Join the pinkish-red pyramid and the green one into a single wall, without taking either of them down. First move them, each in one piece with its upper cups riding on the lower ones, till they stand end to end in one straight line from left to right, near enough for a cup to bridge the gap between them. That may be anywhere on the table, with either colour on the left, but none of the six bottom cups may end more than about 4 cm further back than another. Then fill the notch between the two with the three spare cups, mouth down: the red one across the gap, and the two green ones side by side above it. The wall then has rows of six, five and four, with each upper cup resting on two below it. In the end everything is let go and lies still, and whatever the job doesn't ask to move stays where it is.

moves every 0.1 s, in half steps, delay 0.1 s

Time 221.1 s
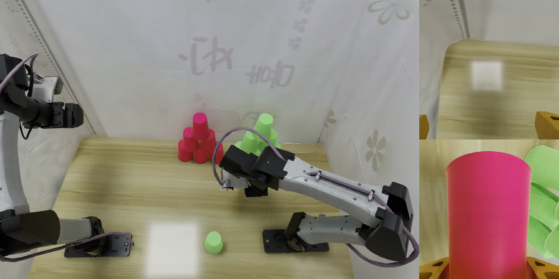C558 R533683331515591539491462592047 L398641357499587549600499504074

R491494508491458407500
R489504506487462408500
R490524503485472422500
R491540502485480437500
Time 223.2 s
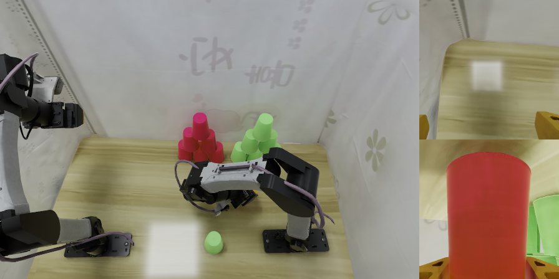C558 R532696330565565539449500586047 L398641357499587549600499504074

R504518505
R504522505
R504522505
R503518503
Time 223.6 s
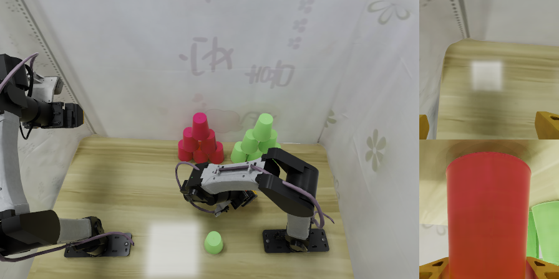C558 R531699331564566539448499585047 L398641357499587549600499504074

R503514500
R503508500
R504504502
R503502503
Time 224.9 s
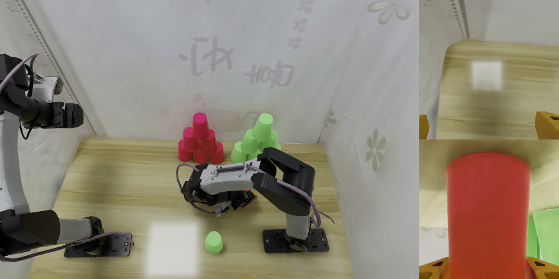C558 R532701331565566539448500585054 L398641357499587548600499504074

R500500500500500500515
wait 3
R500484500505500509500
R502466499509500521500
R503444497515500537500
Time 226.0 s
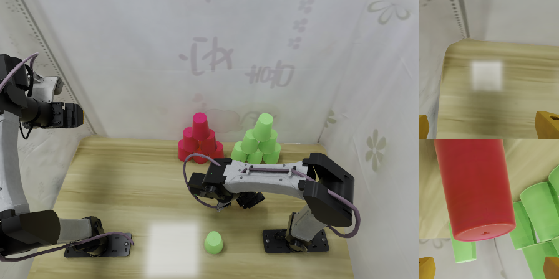C558 R533689331546576545452479585077 L398641357499587548600499504074

R504382492455510575500
R484396490440502578500
R474420480431488577500
R463480471433478567500
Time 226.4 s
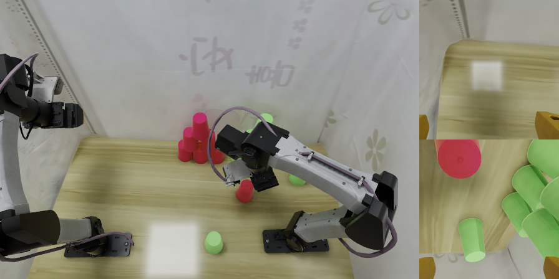C558 R537671334521594526471480594077 L398641357499587548600499504074

R452518470442472562500
R449556469458474547500
R455582470471480534500
R466572471481486521500
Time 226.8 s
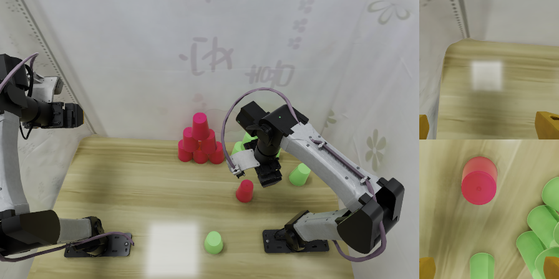C558 R534676333496600503468496595077 L398641357499587548600499504074

R477548475487492513500
R480520482492496512500
R485506484495498509500
R484498487495498509500
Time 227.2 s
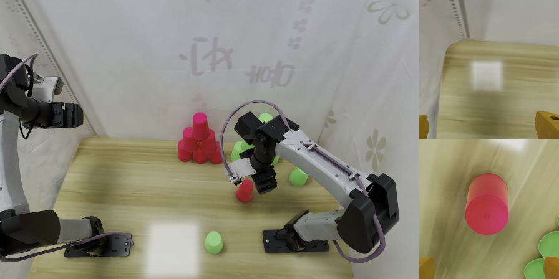C558 R533685331493600498464500593077 L398641357499587548600499504074

R486496489495498509500
R486496489495498509500
R486496489496498508500
R488496492498500507500
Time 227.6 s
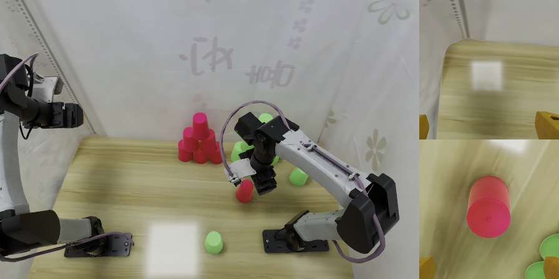C558 R532685331492600497464500593077 L398641357499587548600499504074

R492496494
R493496495
R497496497
hold
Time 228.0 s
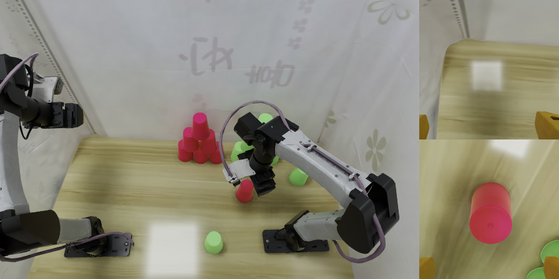C558 R531685330490599495464501593077 L398641357499587548600499504074

hold
hold
hold
hold
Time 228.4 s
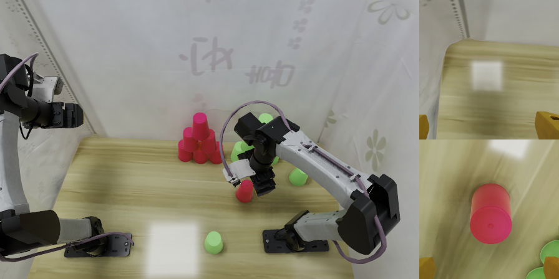C558 R531684330489599496464500593077 L398641357499587548600499504074

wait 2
R498520501500500500495
R496538501500500500495
R495552497497500500495
R495556494497500500495
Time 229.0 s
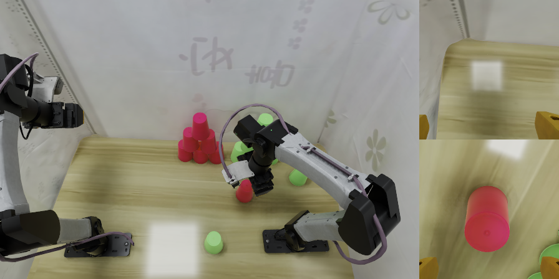C558 R530688330488599497464499593072 L398641357499587548600499504074

R496556493496500498495
R496552493496500498495
R499534496495500497495
R502520496495500497500
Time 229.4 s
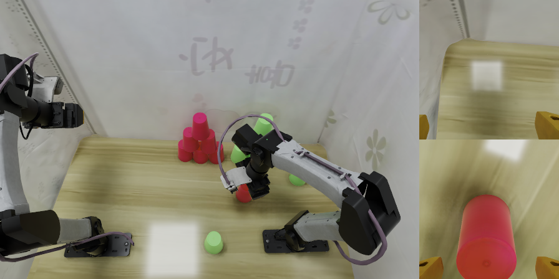C558 R529696330487599498464497593065 L398641357499587548600499504074

R500510497495500497495
R500508497496500498495
R499508498496500498495
R499508498496500498495
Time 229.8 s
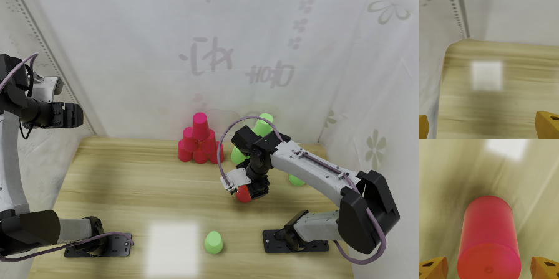C558 R529697329488599497464498593058 L398641357499587548600499504074

R500508500496500498495
R500504500499500498495
R500502500500500500495
R500500500500500500495
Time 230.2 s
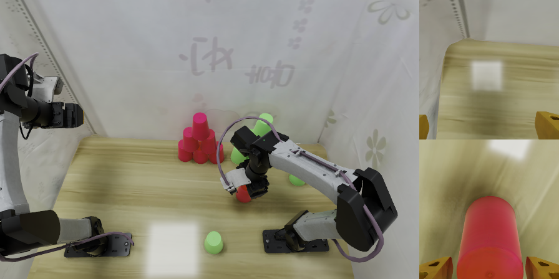C558 R529698329489599496464500593050 L398641357499587548600499504074

R500500500500500500495
R500500500500500500495
R500500500500500500495
R500500500500500500495
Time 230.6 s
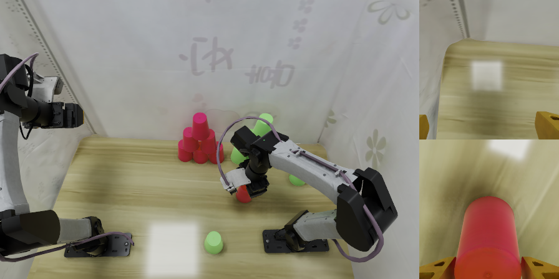C558 R529698329489599496464500593044 L398641357499587548600499504074

R500500500500500500495
R500500500500500500495
R500482500509500508508
R500464500519500513500
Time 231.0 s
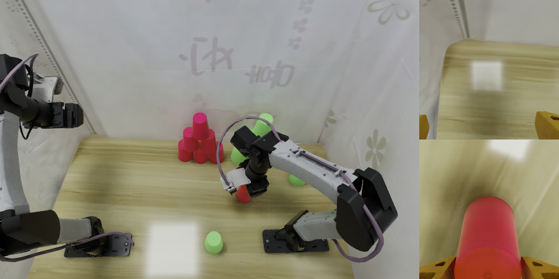C558 R529698329489599496464500593044 L398641357499587548600499504074

R500434503529504523500
R498412510534508529500
R494388528526526528500
R491368546516542526500
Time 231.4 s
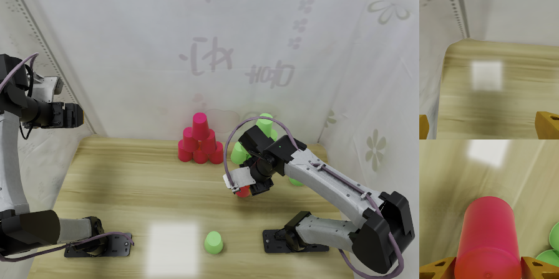C558 R529689329478597509467483593044 L398641357499587548600499504074

R479348576506558526500
R477344589496568527500
R473360594486574524500
R473370594483576524500
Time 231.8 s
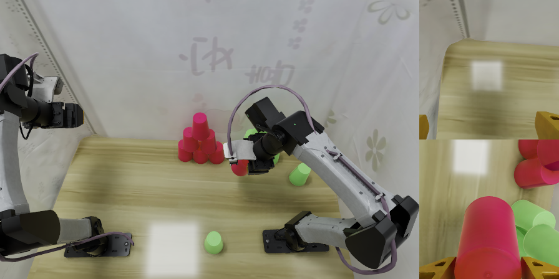C558 R526667340471594518495480598044 L398641357499587548600499504074

R473386594481576521500
R476400594480578519500
R476442587480572511500
R475476580480566504500
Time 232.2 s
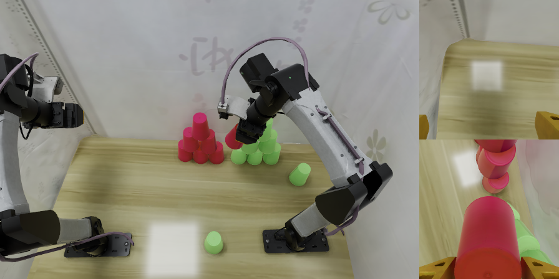C558 R521650355471594517532492595044 L398641357499587548600499504074

R483516558481548492500
R489542543486534486500
R497554525489520480500
R497554518492512478500
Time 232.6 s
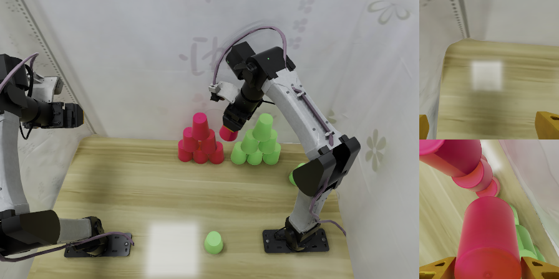C558 R516655364477597510552503585044 L398641357499587548600499504074

R497562515494506477500
R500572516494504477500
R506566513497504484500
R510554510502504490500
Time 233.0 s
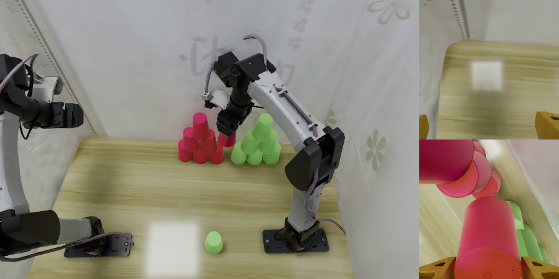C558 R514665365486599505555503584044 L398641357499587548600499504074

R514530504503502495500
R514506501505502496500
R511486504509502498500
R512482506509502498500
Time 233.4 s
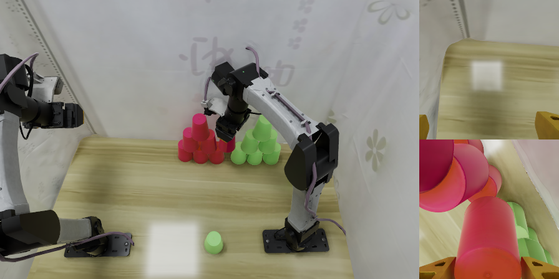C558 R514673365489599503555504583044 L398641357499587548600499504074

R512482506509502498500
R512482506509502498500
R511482504507502499500
R507484502507502499500
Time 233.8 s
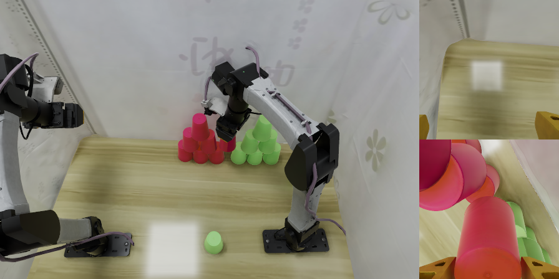C558 R515672366489599504555503583044 L398641357499587548600499504074

R504490502
R501496502
hold
hold
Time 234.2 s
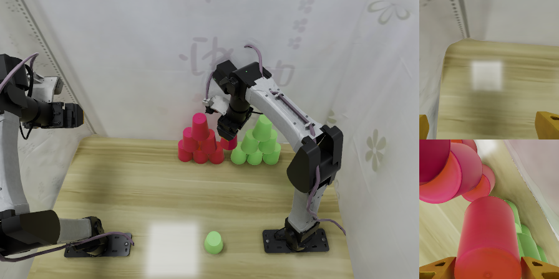C558 R516670366490599507556500583044 L398641357499587548600499504074

hold
R501514502
R504526502
R506532498
R506530495
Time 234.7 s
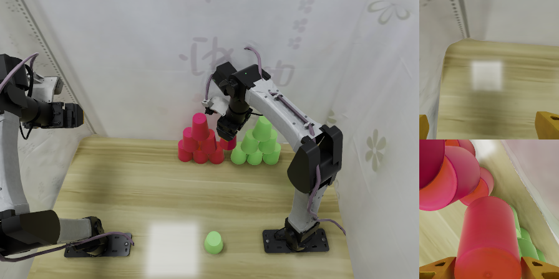C558 R515673367489599507556500583044 L398641357499587548600499504074

R505522496
R506516498
R504508499
R504504499
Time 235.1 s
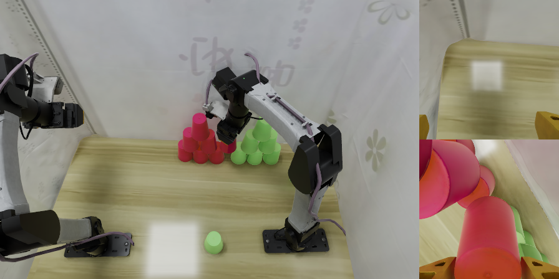C558 R515677366490599507556500583044 L398641357499587548600499504074

R504502499
R504502499
R504500499
R504500499
R504500499
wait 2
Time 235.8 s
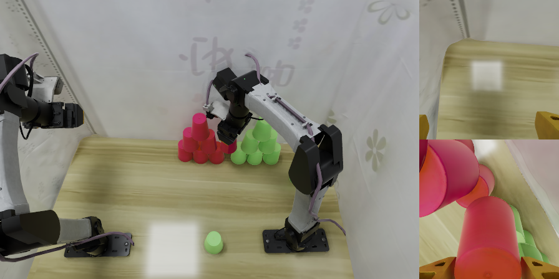C558 R516677366490599507556500583044 L398641357499587548600499504074

hold
hold
R499500498500498500520
R499500498500498500520
R499500498500500500511
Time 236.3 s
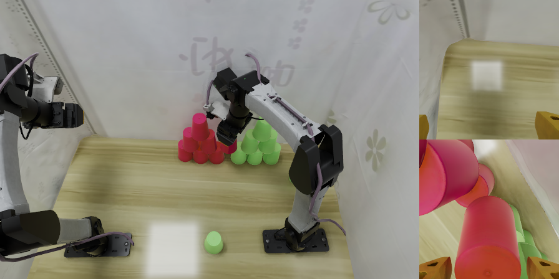C558 R516677366490599507556500583058 L398641357499587548600499504074

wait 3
R500484500504500502500
R500466500509500505500
R499442498516500510500
R499424498521500514500
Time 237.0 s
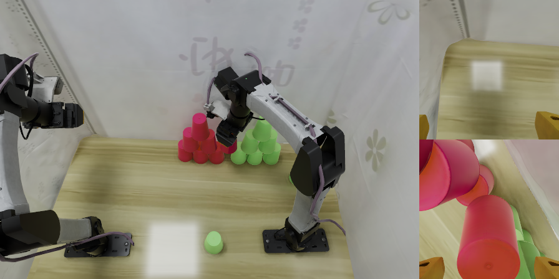C558 R516675366488599509556499583064 L398641357499587548600499504074

R503414495524498514500
R505410491527496514500
R527404470529500510500
R549398450532506508500
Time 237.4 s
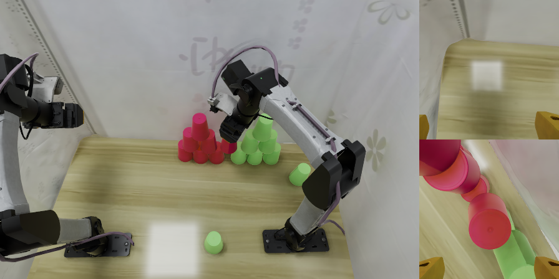C558 R518662364481596521556493583064 L398641357499587548600499504074

R584424429523530507500
R609458419512550508500
R627502425499574511500
R633528433493588513500
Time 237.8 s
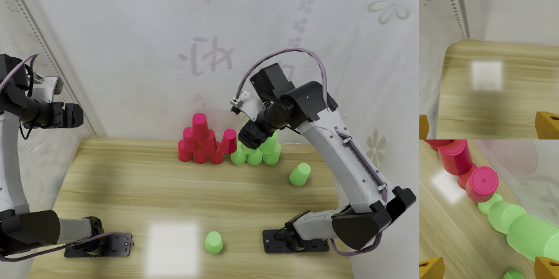C558 R532649351478590538567485573064 L398641357499587548600499504074

R633550438490598516508
R631560442490604516508
R627576450491608515508
R624588459493608513500
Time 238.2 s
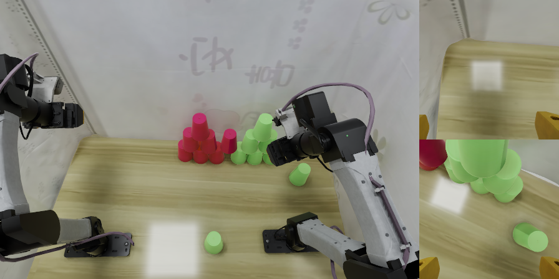C558 R555656339492589544595494530072 L398641357499587548600499504074

R610602477496598511500
R598612490499586508500
R569610508497558505500
R545602517493536504500
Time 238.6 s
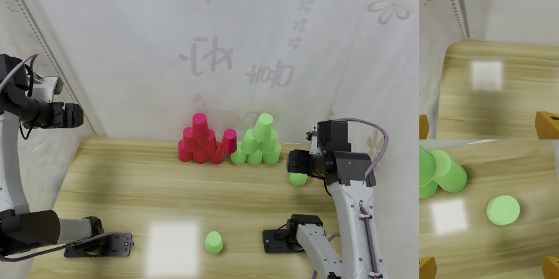C558 R573673336510588546598500479075 L398641357499587548600499504074

R525574518494518502500
R516556513491510502500
R508532506493506501500
R504518502493504501500
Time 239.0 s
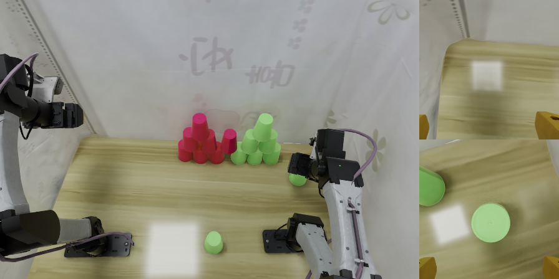C558 R577684339513588545595501470075 L398641357499587548600499504074

R503510500493504501500
R504508502493504501500
R504508502494504499500
R504506502496504501500
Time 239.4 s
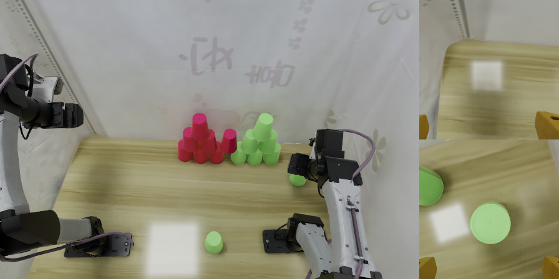C558 R577685339513589544595501470075 L398641357499587548600499504074

R504504502
hold
hold
hold
